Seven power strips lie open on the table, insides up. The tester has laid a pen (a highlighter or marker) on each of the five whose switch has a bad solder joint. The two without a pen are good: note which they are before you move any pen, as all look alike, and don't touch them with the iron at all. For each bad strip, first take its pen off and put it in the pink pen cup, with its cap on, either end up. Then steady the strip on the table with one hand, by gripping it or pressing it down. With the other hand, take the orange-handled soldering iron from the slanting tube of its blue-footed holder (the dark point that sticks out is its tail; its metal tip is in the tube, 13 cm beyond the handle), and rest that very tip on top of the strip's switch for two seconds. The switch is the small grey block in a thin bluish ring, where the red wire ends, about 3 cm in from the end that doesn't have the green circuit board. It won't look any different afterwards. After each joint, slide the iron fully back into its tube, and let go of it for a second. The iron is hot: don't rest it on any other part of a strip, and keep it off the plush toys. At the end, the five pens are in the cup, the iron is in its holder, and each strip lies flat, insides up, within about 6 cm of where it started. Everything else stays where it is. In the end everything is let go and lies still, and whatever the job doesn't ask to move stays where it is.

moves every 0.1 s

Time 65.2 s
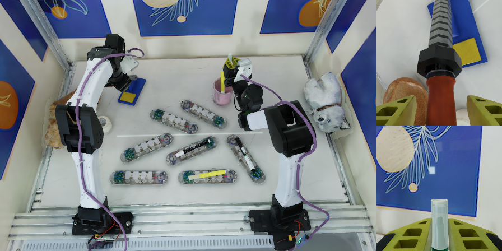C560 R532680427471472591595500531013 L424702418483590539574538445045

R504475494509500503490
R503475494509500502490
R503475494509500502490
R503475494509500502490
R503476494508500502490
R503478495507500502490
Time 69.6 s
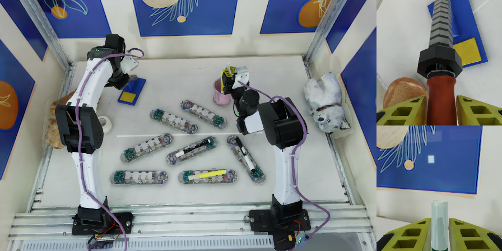C560 R533695430470480593595500530020 L423701418483590539574538445026

R500531502493500498511 L500500500500500500474
R500531501493500498500 L500500500500500500475
R500527501494500499500 L500500500500500500475
R500517500496500499500
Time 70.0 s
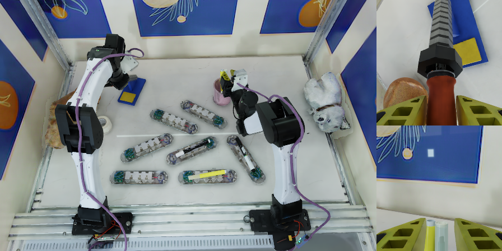C560 R533702430470485594595500530025 L423701418483590540574538445026

R500507499
R501502499
hold
hold
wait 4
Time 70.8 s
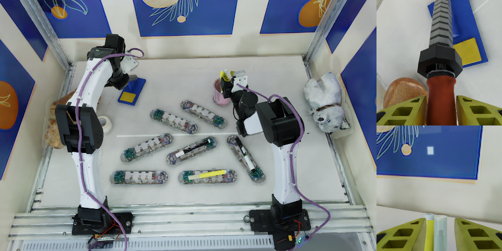C560 R533703430470486594595500530025 L423701418483590540574538445026

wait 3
R500490499502500501500
R500481498504500501500
R501467492508500502500
R503453486511499503500
R503445483513499503500
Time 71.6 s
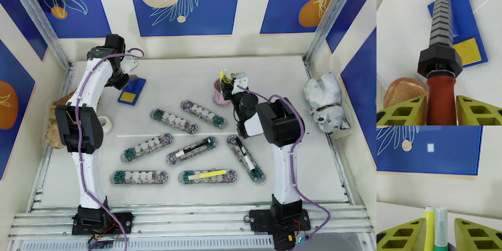C560 R534704428470488595595500531025 L423702418483590540574538445026

R499448475508496501500
R496460467500493498500
R485478467492490494500
R475491473487487492500
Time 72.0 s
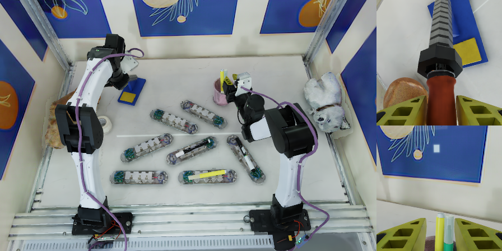C560 R533696420464490593593500536025 L423702418483590540574538445026

R466503480483485490500
R460515480480483488500
R457518476479482487500
R459516475479482487500
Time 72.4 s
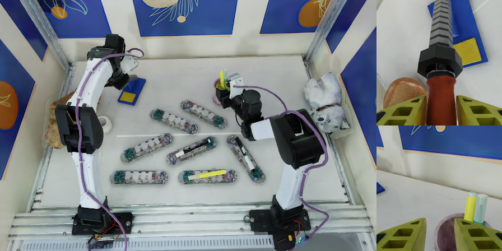C560 R524703414451514586587502549025 L423702418483590540574538445026

R460508477481482488500
R459502481483482488500
R460499479483482489500 L497491489
R461500475483481488500 L494483478501499500490
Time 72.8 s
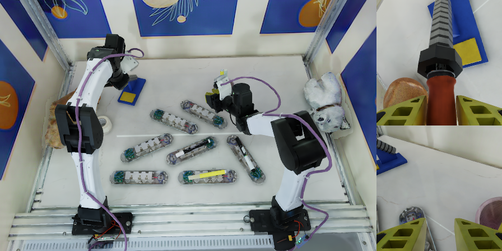C560 R513709409441537572578506562025 L423701418483590540574539445026

R466498475485483489474 L492475467502498500490
R470496478487484491474 L489466458502498500490
R472494481488486492490 L487464452501498500490
R479492486492489494500 L489474464
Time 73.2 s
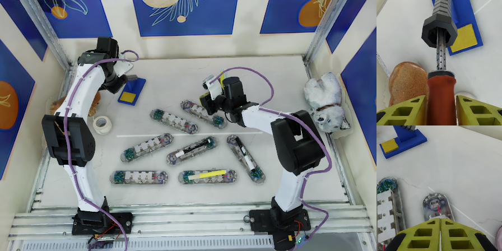C560 R505711404436552557571510570000 L421693408483589543575540447026

R479496486492489494500 L491478466501498500490
R479503483490488493500 L492480466502498500490
R475506482488487492500 L490477459503498500490
R479505484491489494500 L491478468503498500490
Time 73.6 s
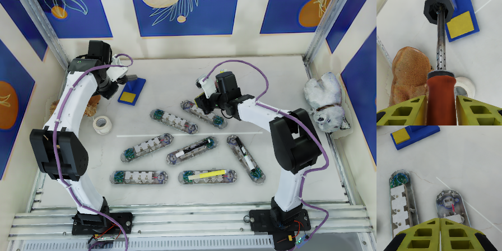C560 R500711402435560546566514574000 L418687398483587546576541450026

R479506483490488494500 L492479467503497499490
R480507482489488493500 L494482465504496498490
R476505483488487492500 L494483457504494497490
R480502484491488494500 L495483468504495497490
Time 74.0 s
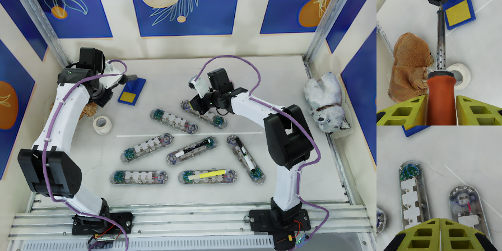C560 R495714399435567535560518578000 L417682387482586548577542453026

R480504481489488494500 L505488469504495496490
R480506480487487493500 L514499468502496495490
R475506481486486493500 L521508461500497494490
R475507476485485492500 L527505462501498494490
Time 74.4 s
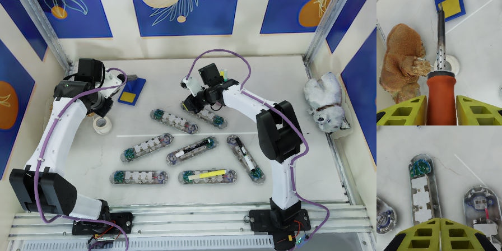C560 R489715398436574522555524580000 L420682377485586549580540455026

R478507471484486492500 L528504463502498494490
R481508469483486492500 L528507464501497494490
R488505473487489494500 L518506474500497496490
R484507483491490496500 L517506475500496496490
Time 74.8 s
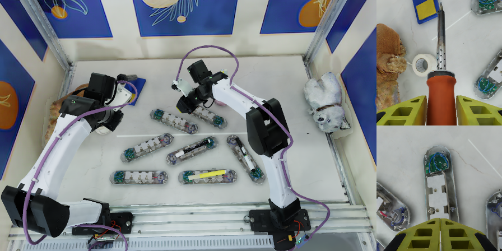C560 R483718394439579507549531581000 L430684367492586550582535454026

R479509492494491497500 L519507474500495496490
R470509501497490499500 L526509469501496496490
R477516496496491498500 L529508470501496495490
R487521489494493497500 L528508472502496495490
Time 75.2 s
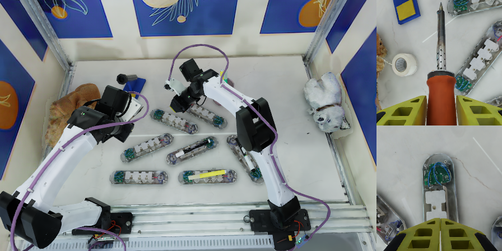C560 R477723397440580503546532583000 L440688359498587550583529452026

R495524486493495496500 L528509475502495495490
R496515488494495497500 L516506483502495498490
R495505490497495499500 L518504488503495497490
R494497490498495500500 L523503490503497497490
